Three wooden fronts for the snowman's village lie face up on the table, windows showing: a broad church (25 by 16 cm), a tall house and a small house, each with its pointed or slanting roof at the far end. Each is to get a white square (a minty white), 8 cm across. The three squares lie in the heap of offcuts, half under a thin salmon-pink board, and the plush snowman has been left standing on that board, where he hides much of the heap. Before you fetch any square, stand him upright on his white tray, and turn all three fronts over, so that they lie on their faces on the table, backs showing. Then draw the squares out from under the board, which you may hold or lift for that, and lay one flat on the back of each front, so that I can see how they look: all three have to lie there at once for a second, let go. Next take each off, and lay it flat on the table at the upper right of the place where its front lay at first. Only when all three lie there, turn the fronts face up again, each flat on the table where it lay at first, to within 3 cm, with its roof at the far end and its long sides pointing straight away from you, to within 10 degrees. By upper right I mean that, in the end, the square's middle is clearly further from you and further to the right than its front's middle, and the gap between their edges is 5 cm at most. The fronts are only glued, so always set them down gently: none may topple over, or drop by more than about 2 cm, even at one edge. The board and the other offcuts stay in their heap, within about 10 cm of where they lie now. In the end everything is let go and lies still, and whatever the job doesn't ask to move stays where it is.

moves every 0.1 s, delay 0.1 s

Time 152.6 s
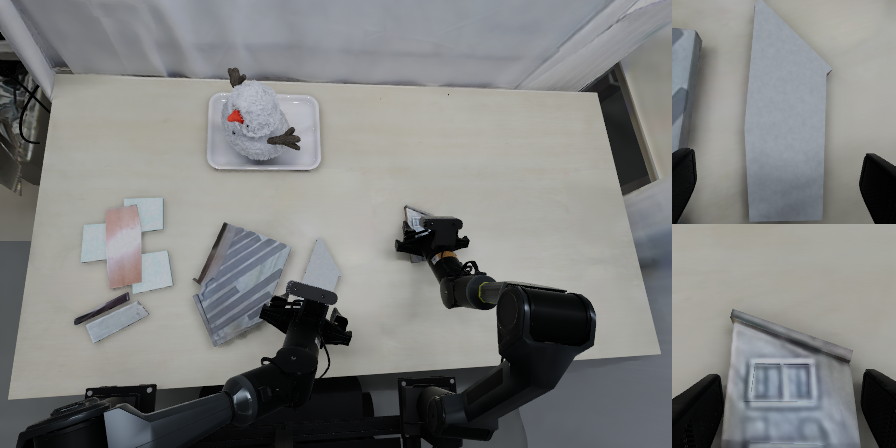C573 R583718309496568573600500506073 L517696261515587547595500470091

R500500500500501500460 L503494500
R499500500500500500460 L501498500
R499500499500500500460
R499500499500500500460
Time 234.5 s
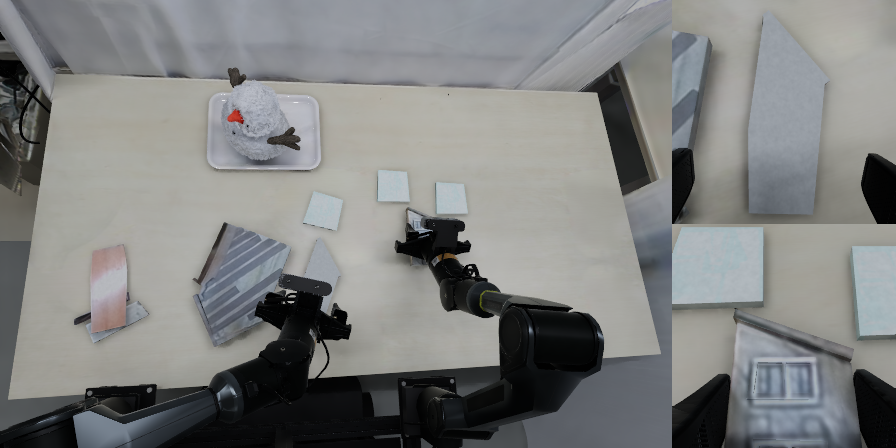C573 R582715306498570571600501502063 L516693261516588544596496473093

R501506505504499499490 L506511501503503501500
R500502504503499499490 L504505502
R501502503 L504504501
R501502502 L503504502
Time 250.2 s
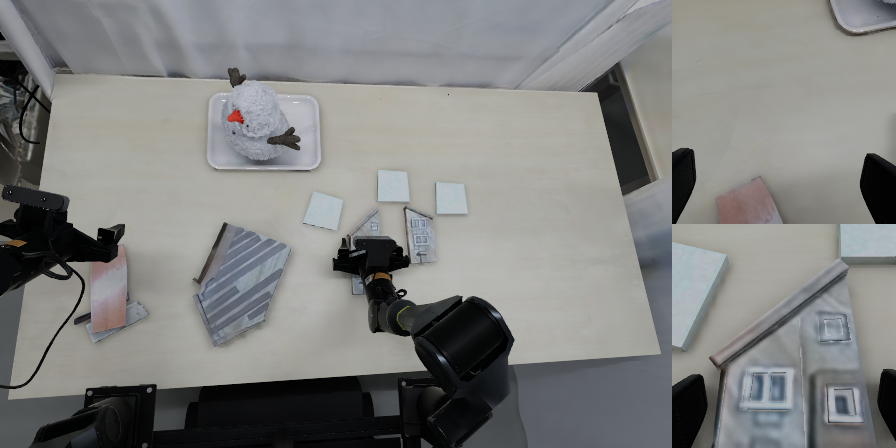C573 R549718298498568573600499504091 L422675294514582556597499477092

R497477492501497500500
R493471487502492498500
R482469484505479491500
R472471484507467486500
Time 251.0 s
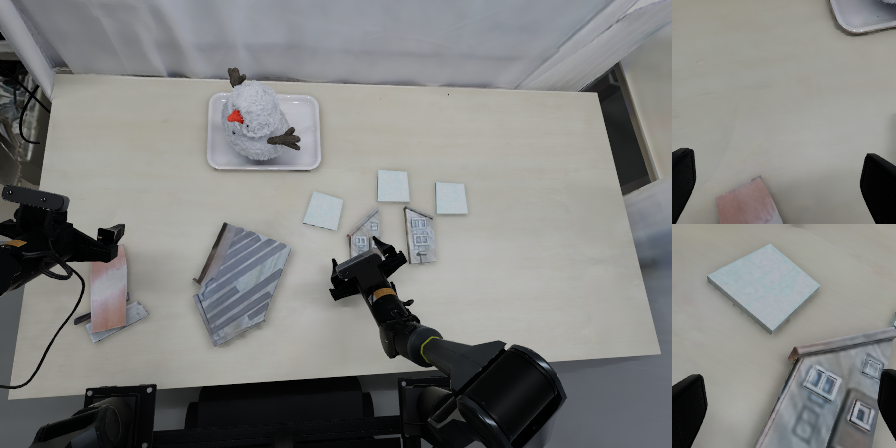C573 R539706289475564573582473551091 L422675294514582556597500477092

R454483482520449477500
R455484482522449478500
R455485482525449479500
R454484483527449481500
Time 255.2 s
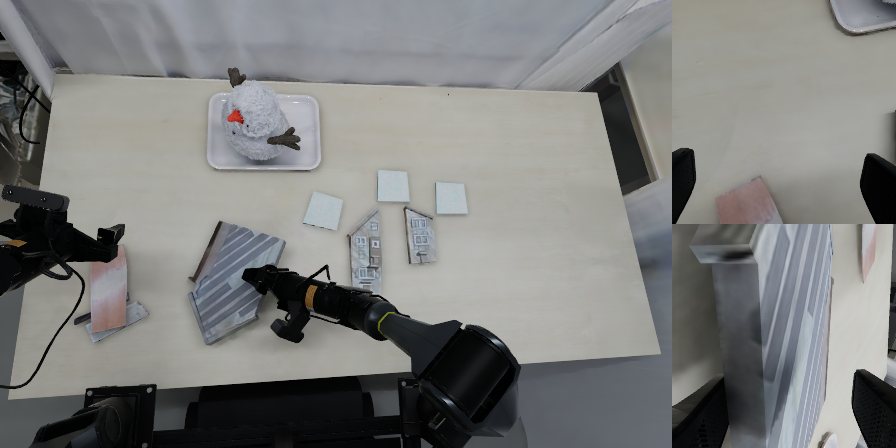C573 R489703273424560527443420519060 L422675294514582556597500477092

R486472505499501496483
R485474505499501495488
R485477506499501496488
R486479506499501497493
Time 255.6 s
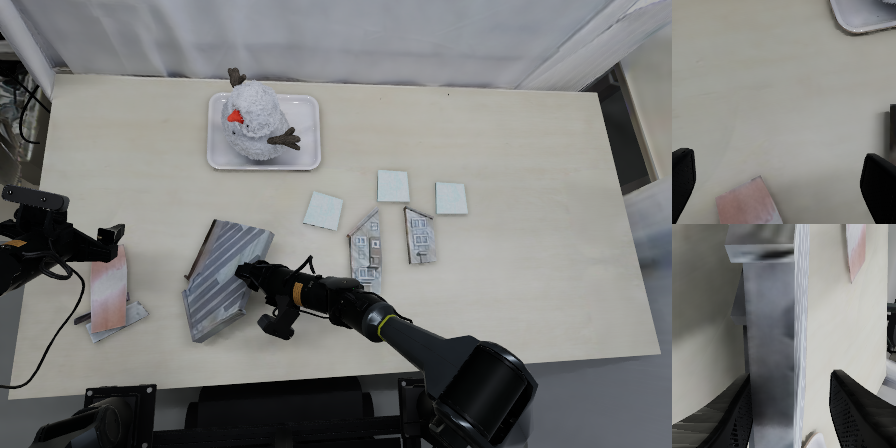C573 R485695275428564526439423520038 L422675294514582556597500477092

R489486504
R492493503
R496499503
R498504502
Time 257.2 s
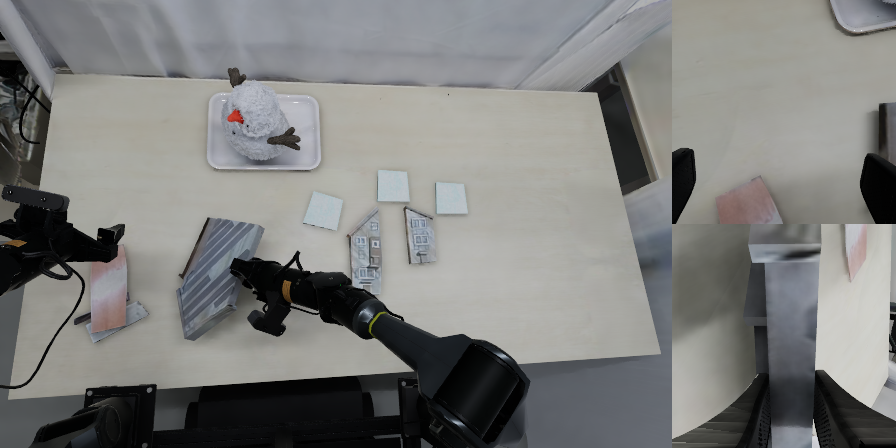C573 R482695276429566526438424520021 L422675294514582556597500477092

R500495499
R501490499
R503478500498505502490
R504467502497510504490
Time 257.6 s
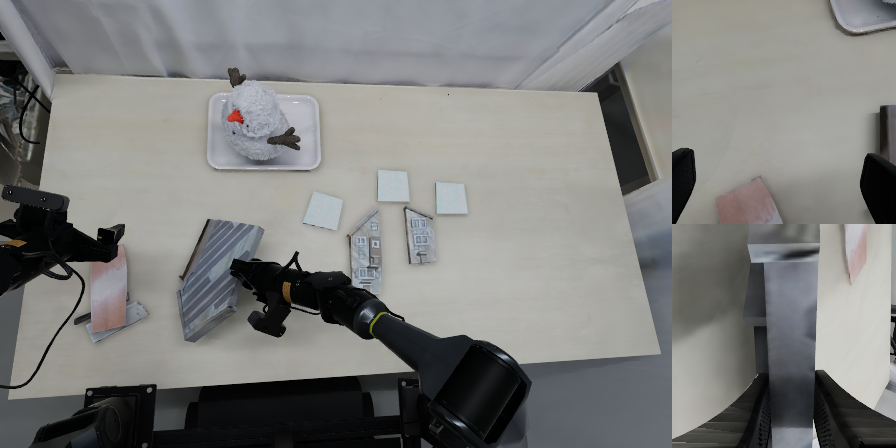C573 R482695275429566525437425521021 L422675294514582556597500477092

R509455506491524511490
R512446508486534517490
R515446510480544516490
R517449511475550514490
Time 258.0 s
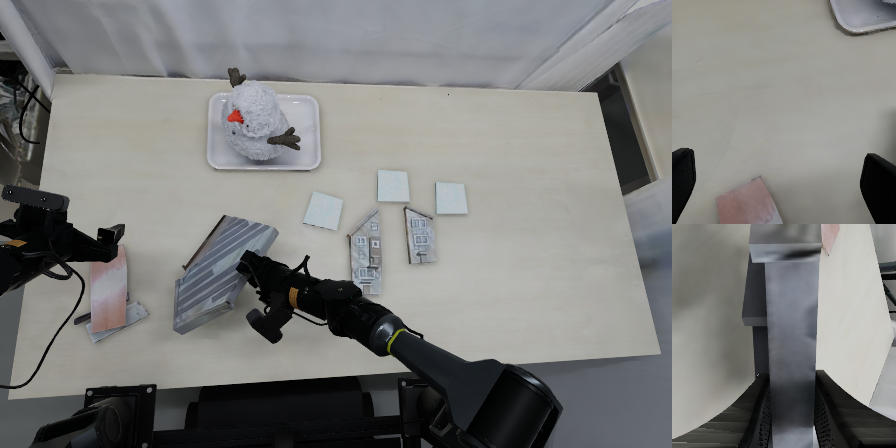C573 R487683276433564538457425551021 L422675294514582556597500477092

R518457511470547515490
R512467507477532513490
R510469504474529519490
R510470505469531521490
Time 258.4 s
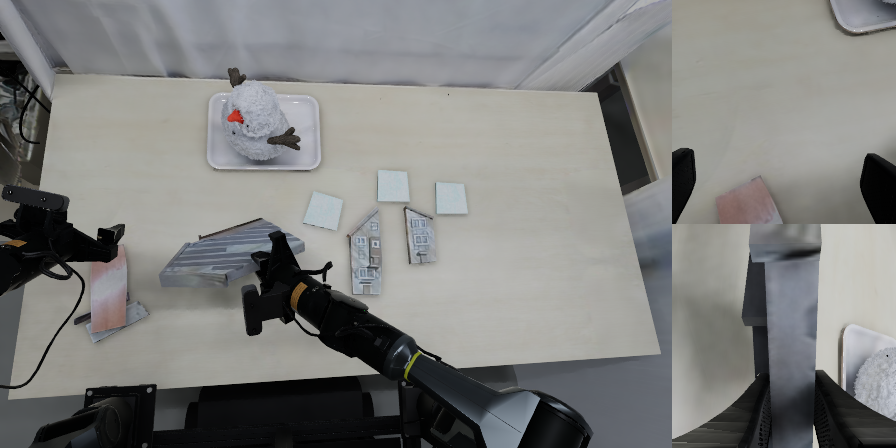C573 R492677278445570546492441581021 L422675294514582556597500477092

R511469507463534524490
R511473507458534525490
R510478506457532526490
R509485505456529526490
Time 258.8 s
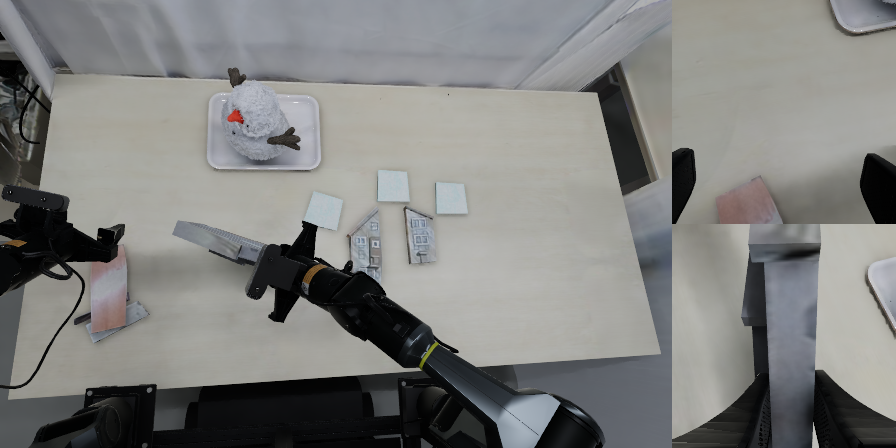C573 R497674279447577535538485591021 L422675294514582556597500477092

R508490505455528527490
R506503504454526526490
R505513504453525525490
R504526503453524524490
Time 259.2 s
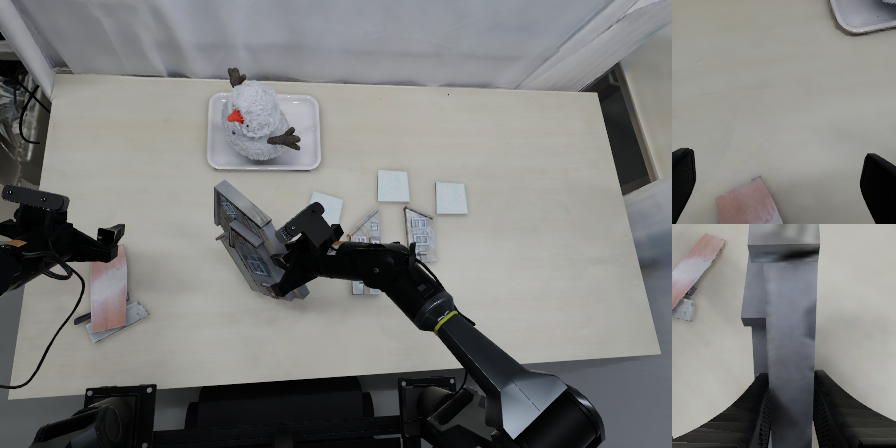C573 R501676281436575515564542564021 L422675294514582556597500477092

R503535501452524524490
R501529500461519520490
R498519498471514517490
R494502498485506513490
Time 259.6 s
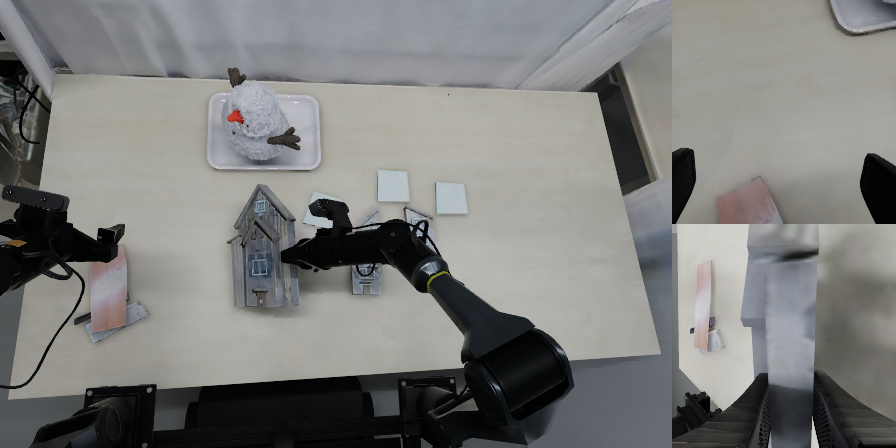C573 R505691283426567501566574513021 L422675294514582556597500477092

R493491497494501510490
R492485496499498508490
R492484496500496507490
R493484495500496506490
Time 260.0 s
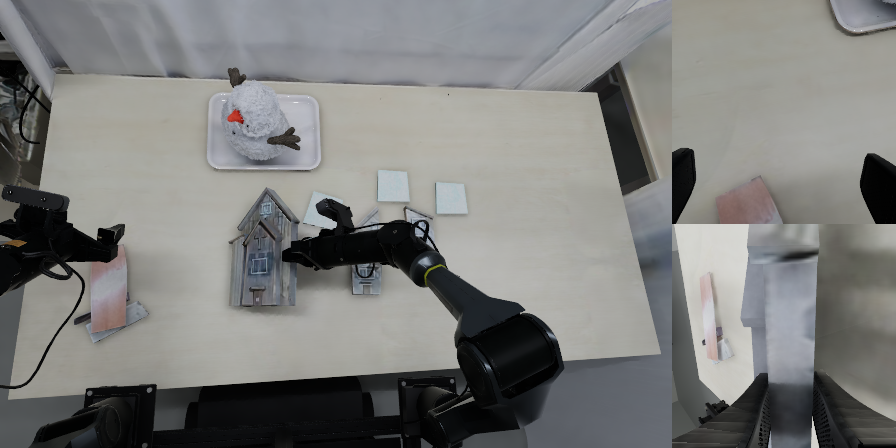C573 R505694284423564500564577501021 L422675294514582556597500477092

R493484495500496506490
R493486497501497506490
R495488500501498504490
R497491501501499503490
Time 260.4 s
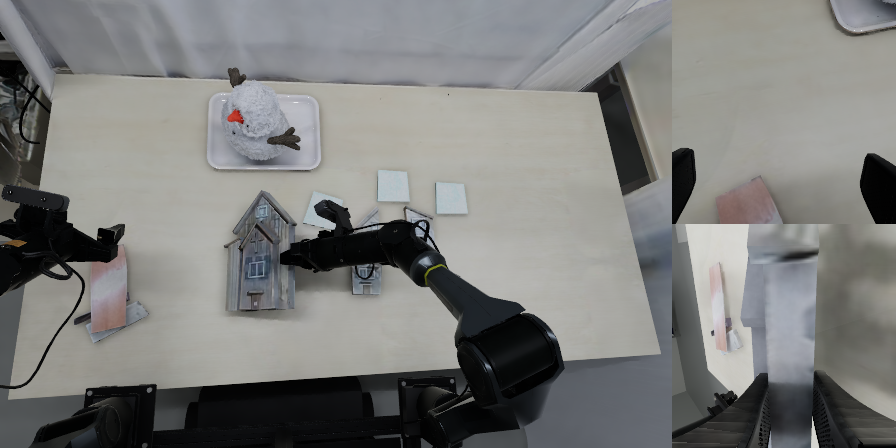C573 R504692282421561497561579502021 L422675294514582556597500477092

R499495501
R500498500
hold
hold
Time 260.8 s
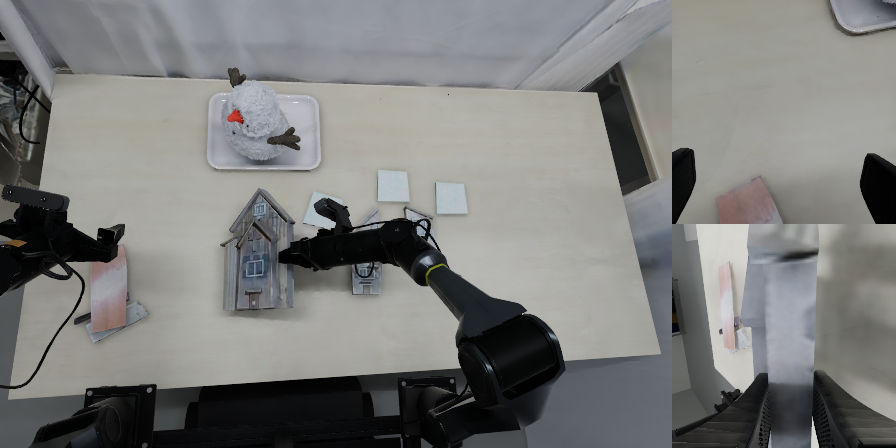C573 R503690282419559497559581503021 L422675294514582556597500477092

hold
R501503501
R501505501
R502511502499499499490
R502518502
R502523501
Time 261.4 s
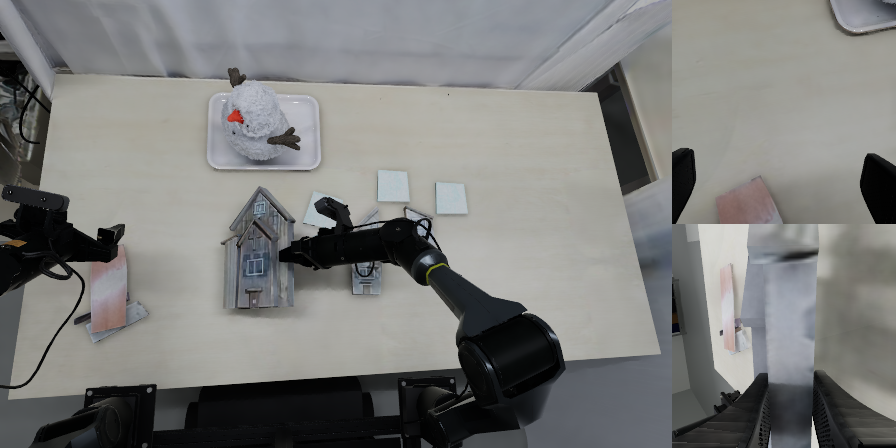C573 R504691283419559498559581504021 L422675294514582556597500477092

R502524501
R501520500
R502517499
R502514498
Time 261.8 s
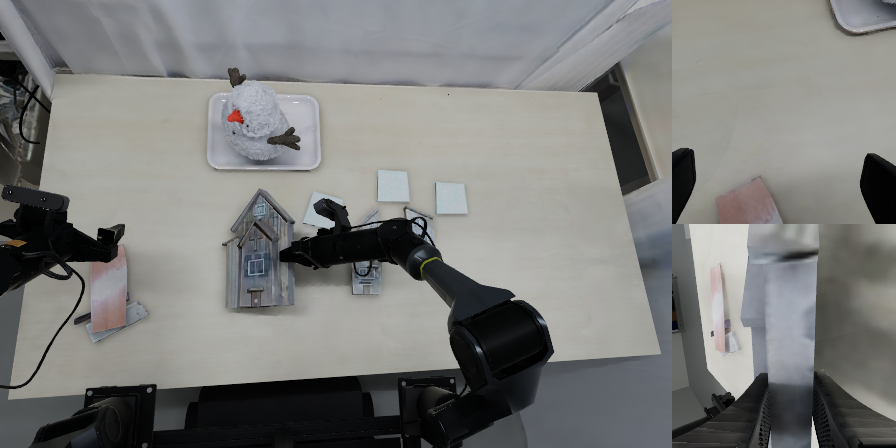C573 R504696284419559497559581504021 L422675294514582556597500477092

R502513498
R504515497498500498515
R506517497498500497515
R507521497498500496526
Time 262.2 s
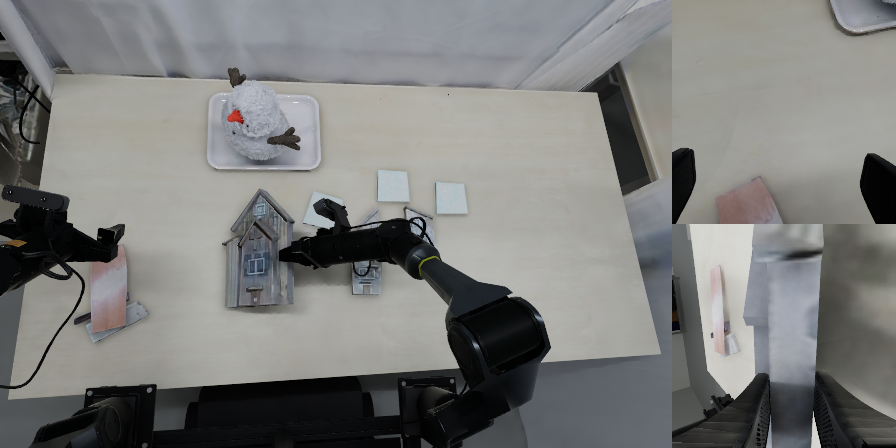C573 R504697284419558497558581505028 L422675294514582556597500477092

R507526496497500495515
R506529496497500494521
R505530495497500494515
R504531495498500493521
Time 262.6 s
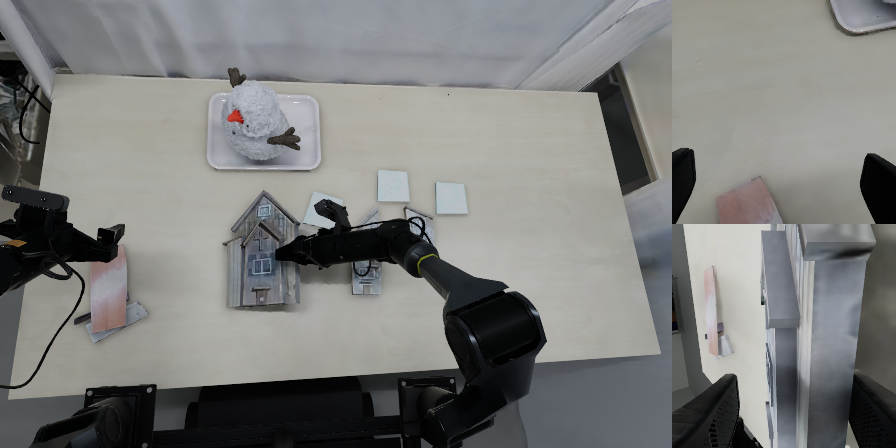C573 R504700285419559497559581504059 L422675294514582556597500477092

R502531495498500493514
R502533496498500493515
R501533495498499493509
R500527494499499494505
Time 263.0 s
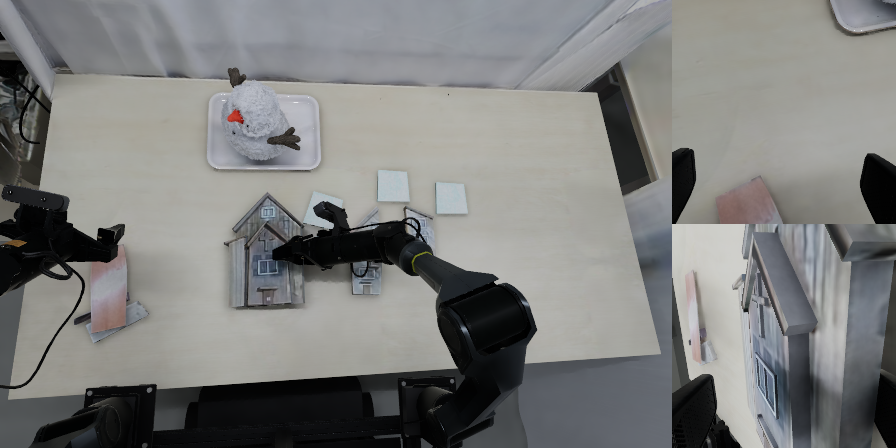C573 R505706285421562498562579503083 L422675294514582556597500477092

R500520495499499494500
R500515495499499495500
R501513495499499495500
R502513494498499496500
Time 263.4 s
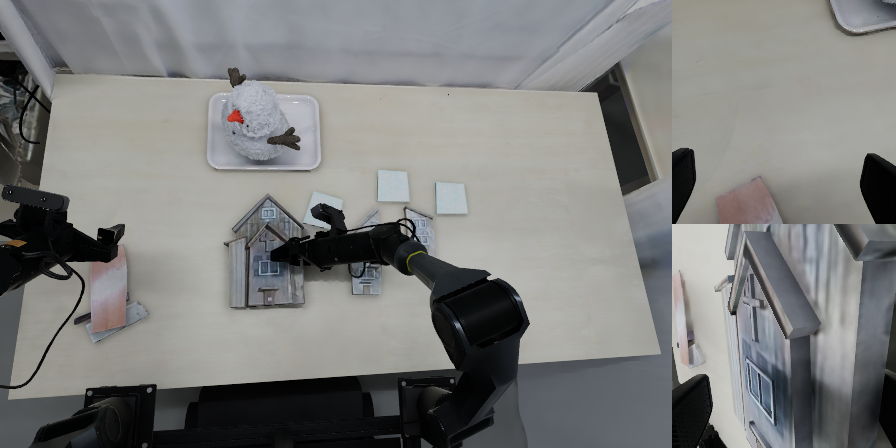C573 R504708285423563498563577504085 L422675294514582556597500477092

R502513494498499496500
R502513494498499496500
R502511495498499496500
R502508496
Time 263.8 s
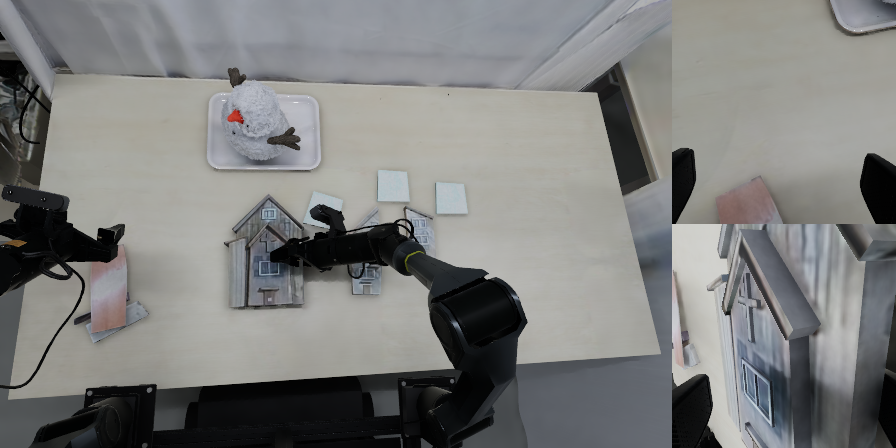C573 R504710285424565497565576503085 L422675294514582556597500477092

R501504497
R501502499
hold
hold
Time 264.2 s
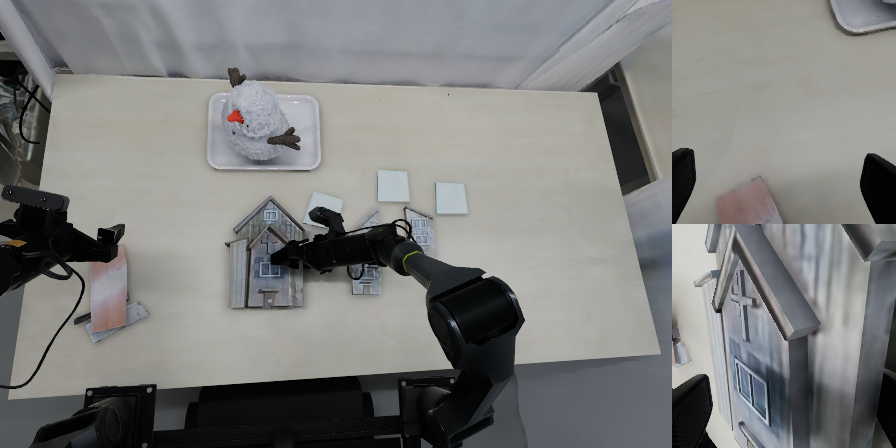C573 R505711284425566496566575503085 L422675294514582556597500477092

R503501500
R506501500500500498500
R512501501500500495500
R518502501501501493500
R521497502501501492500
R524494503501501491500
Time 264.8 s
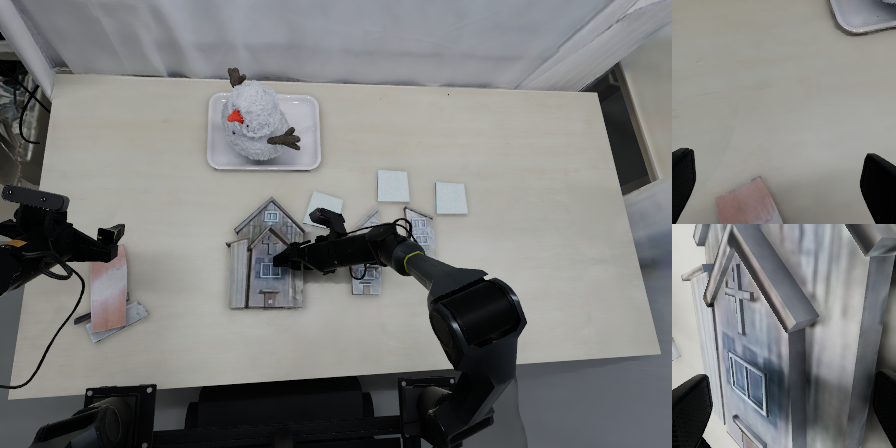C573 R508712283429570495570571504085 L422675294514582556597500477092

R523481503501502493500
R521470502501502495500
R516469502501502498500
R512473500
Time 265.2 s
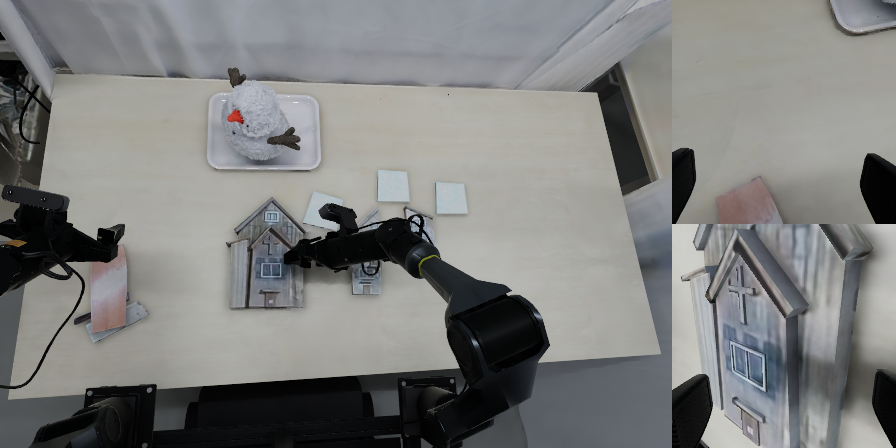C573 R513705284433574497574567505085 L422675294514582556597500477092

R508484499
R505491501
R504495502
R503496502
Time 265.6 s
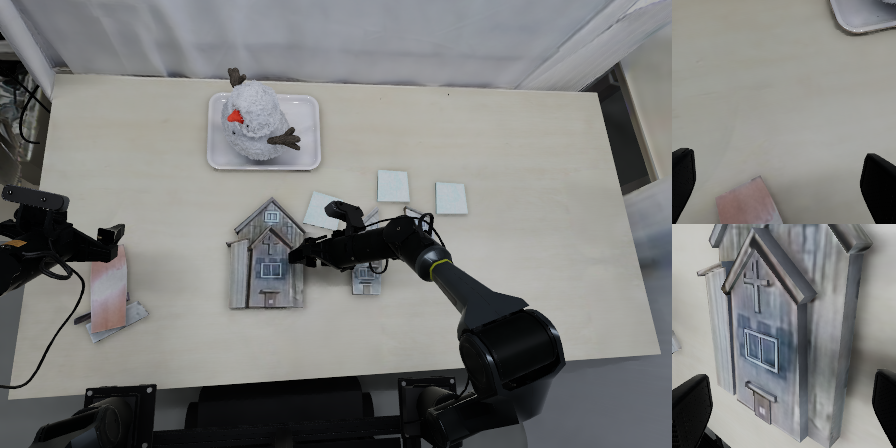C573 R515701284434575496575566504085 L422675294514582556597500477092

R503496503
R502496502
R502497502
R501498501
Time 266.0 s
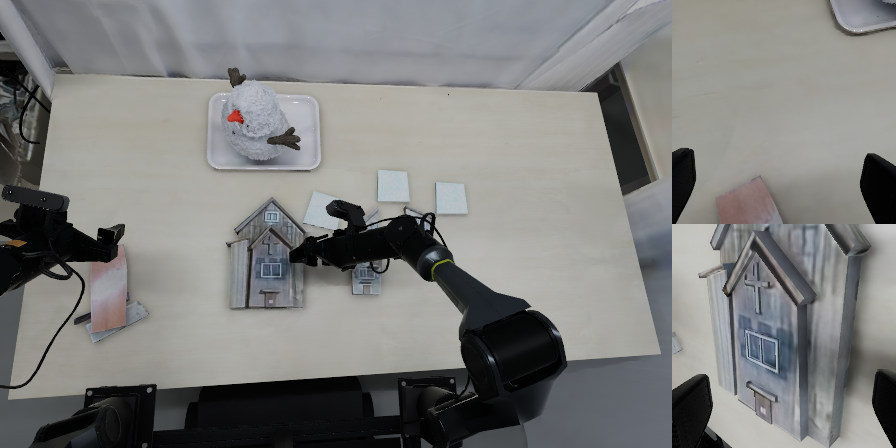C573 R515700284433575497574567504085 L422675294514582556597500477092

hold
hold
hold
hold
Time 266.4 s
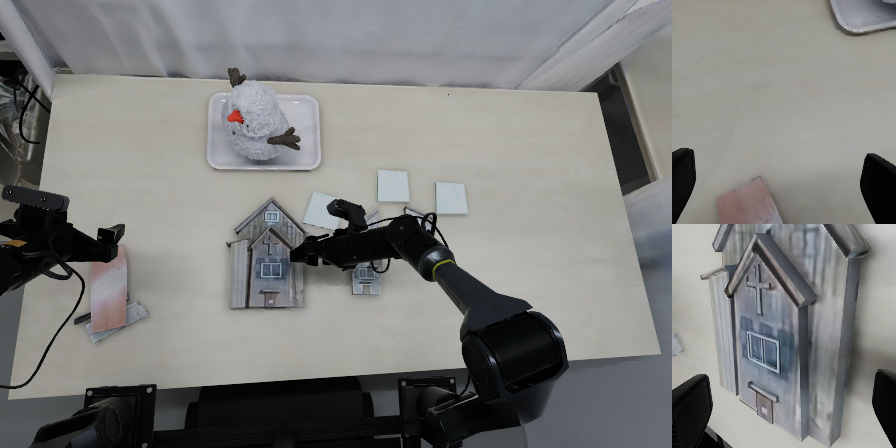C573 R515700284433574497574567504085 L422675294514582556597500477092

hold
hold
hold
hold
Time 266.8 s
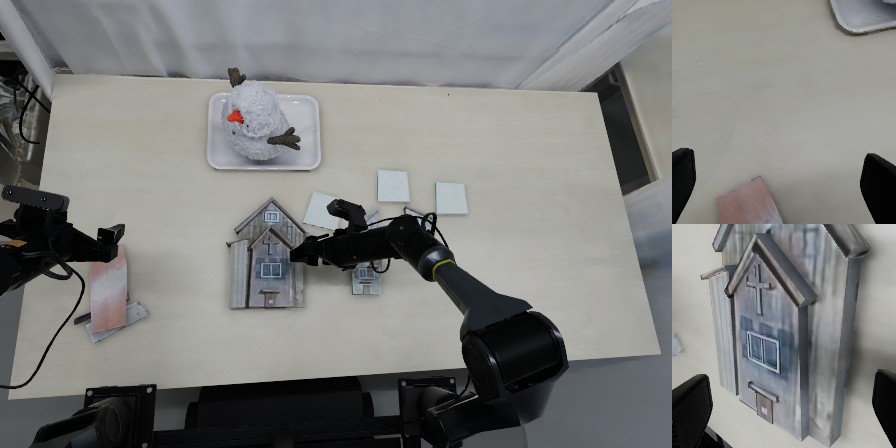C573 R515700284433574497574567504085 L422675294514582556597500477092

hold
hold
hold
hold
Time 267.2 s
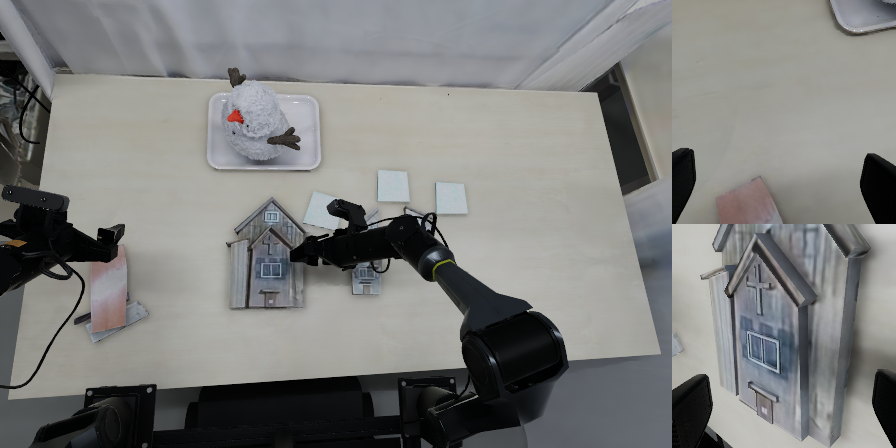C573 R515700284433574497574567504085 L422675294514582556597500477092

done
